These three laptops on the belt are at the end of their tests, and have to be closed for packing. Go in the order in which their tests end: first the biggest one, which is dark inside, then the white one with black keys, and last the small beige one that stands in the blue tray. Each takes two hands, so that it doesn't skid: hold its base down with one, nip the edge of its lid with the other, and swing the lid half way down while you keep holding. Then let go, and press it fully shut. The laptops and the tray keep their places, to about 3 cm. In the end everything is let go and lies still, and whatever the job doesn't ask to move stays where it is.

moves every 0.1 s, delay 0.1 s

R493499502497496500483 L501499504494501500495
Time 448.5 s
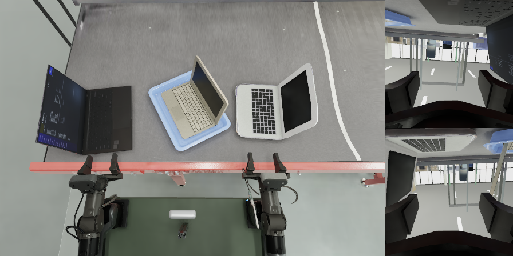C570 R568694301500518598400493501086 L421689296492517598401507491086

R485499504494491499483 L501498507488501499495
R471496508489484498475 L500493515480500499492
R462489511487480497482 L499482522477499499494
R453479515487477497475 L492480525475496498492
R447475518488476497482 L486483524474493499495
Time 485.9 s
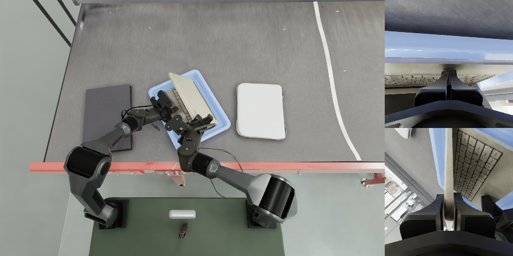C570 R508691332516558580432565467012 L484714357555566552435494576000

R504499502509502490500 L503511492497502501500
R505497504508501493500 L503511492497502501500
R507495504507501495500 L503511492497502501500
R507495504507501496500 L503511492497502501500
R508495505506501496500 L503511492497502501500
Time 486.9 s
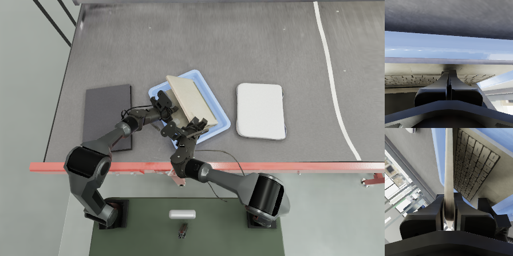C570 R506693332518552584437571470012 L484714357555566552435494576000

R507494504502502498500 L503511492497502501500
R507494503502502498500 L503511492497502501500
R507494503502502498500 L503511492497502501500
R506493503502502498536 L503511492497502501500
R505492502502502498536 L503511492497502501500
R496490499500499501523 L505502494498502500500
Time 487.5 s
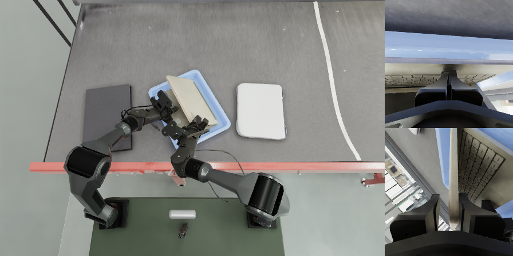C570 R510692333523550584437573474043 L484714357555566552435494576000

R486488495498496504505 L508493496500502498500
R478480492495495509500 L503480493
R473474488493494512500 L498467489
R478468493492492516500 L485461487500498498500
R485465500491491518500 L473457490501495498500
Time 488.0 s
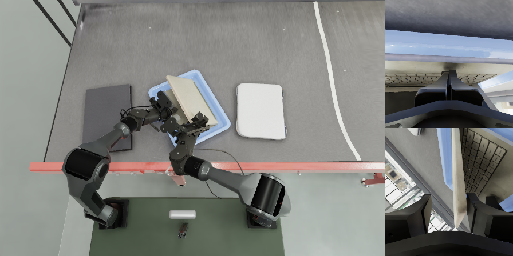C570 R506687332519556581431566470048 L484711353555567550436495577000

R492468509490490519476 L460458489501489498514
R499467517492491520476 L453460487501486498514
R504475524494491520482 L453462483501484498524
R506486528495492519493 L454465481501483498516
R502503527495492518500 L456469480501482498521
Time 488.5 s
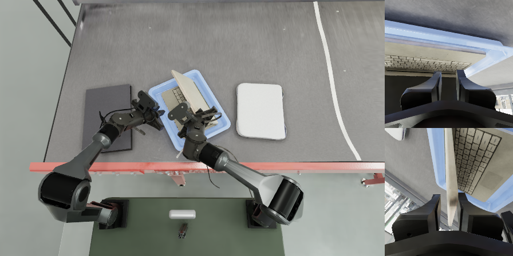C570 R511684337505571570420545460020 L466698346546567558424497565028

R497516523495491517500 L456472479502482499515
R481519509495492516500 L457475479502481499521
R467518499496493516500 L457476480503481499515
R459516493496494516500 L457478481504480499521
R456515492495495517500 L458479481504480499516
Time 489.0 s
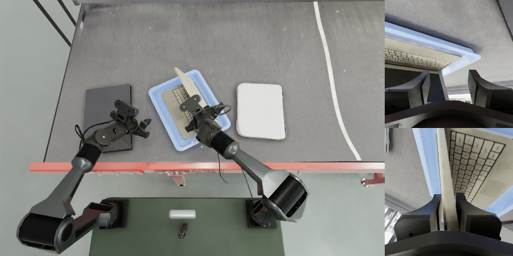C570 R514694341498578562416533456020 L451689334534568565412499547064

R451519489495494517500 L458480481505480499522
R447526487494494517500 L458481481506480499515
R445533485493494518500 L458481481506479500507
R443540484493494518500 L459481482507479500500
R442546484492494518500 L460482483507479500500
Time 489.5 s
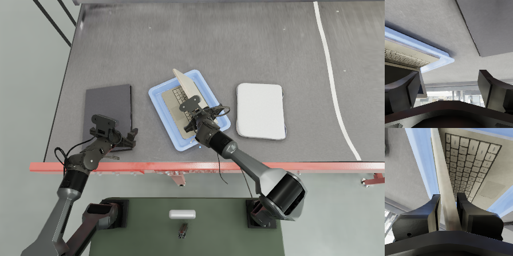C570 R513695341498578563415532458023 L437684321517567572403499524085

R442549483492494518506 L462482485508481500500
R442551483491493518500 L467483489508483500500
R443555483490493519500 L471483492508485501500
R444558483489493519500 L476485496507487501500
R500500500500500500500 L500500500500500500500
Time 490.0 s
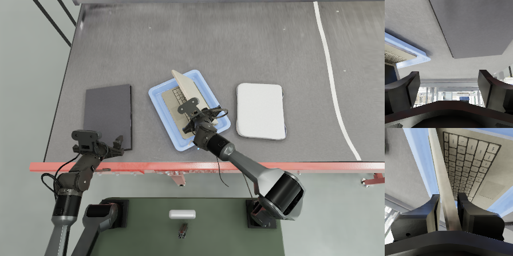C570 R512696341500576565416536458023 L426681311502565576400500503085

R500500500500500500500 L500500500500500500500
R493505499497499502500 L499497504
R491504498497499504500 L495493508504498501500
R490504498497499505500 L495490512506498502500
R489503498497498505500 L494490513506498502500
